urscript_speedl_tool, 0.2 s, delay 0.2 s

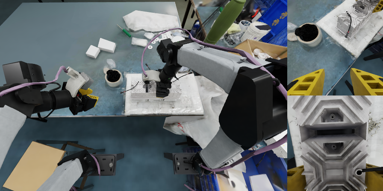R 72 478 282, -25 97 -1, 0 2 100, 74. L -204 386 192, 50 72 49, 71 -1 -70, 40. Camera 556, 0 90 44, 100 0 0

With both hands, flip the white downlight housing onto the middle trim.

speedl(in_tool([-0.005, -0.001, 0.003, 0.02, 0.00, 0.01]), a=5) # right
rq_move(165) # right
speedl(in_tool([0.000, 0.000, 0.000, 0.00, 0.00, 0.00]), a=5) # left
rq_move(146) # left
